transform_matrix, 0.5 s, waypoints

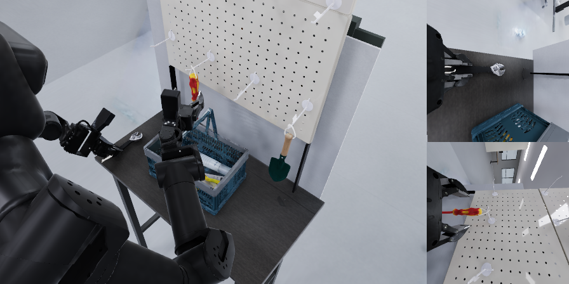R 527 73 348, 86 51 1, 51 -86 0, 69. L 372 328 19, 57 0 -82, 2 -100 1, 21. Camera 3 -508 1013, 49 45 -75, 67 -74 0
right matrix: -0.007 0.513 0.858 0.527 -0.003 -0.858 0.513 0.073 1.000 0.000 0.007 0.348; gripper: 0.069
left matrix: 0.818 0.016 0.575 0.372 0.016 -1.000 0.005 0.328 0.575 0.006 -0.818 0.019; gripper: 0.021

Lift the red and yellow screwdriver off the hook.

right matrix: -0.008 0.514 0.858 0.556 0.000 -0.858 0.514 0.087 1.000 0.004 0.006 0.346; gripper: 0.070
left matrix: 0.818 0.016 0.574 0.370 0.017 -1.000 0.004 0.327 0.574 0.006 -0.819 0.040; gripper: 0.060
